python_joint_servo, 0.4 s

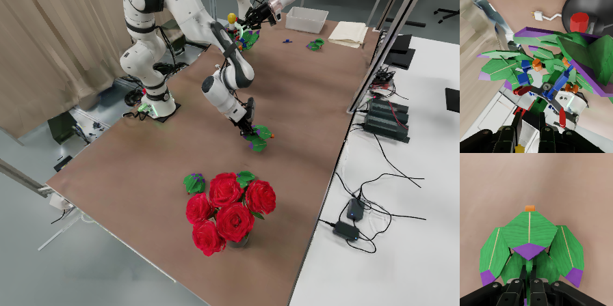R joints 5 18 -1 -133 91 165 -102, 578 -501 82, 46 28 -84, 36 -93 -11, 8. L joints -13 5 -29 -122 -57 101 -90, 234 45 311, -68 -54 -50, 73 -45 -51, 24. Camera 859 -1159 866, -32 51 -80, 86 50 -3
right.servo_j([0.082, 0.308, -0.019, -2.315, 1.586, 2.882, -1.781])
right.gripper.move(0.008)
left.servo_j([-0.221, 0.087, -0.506, -2.135, -0.997, 1.761, -1.563])
left.gripper.move(0.024)

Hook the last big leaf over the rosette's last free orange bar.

right.servo_j([0.171, 0.044, 0.064, -2.479, 1.469, 2.760, -1.042])
right.gripper.move(0.000)
left.servo_j([-0.191, 0.112, -0.503, -2.133, -1.027, 1.699, -1.044])
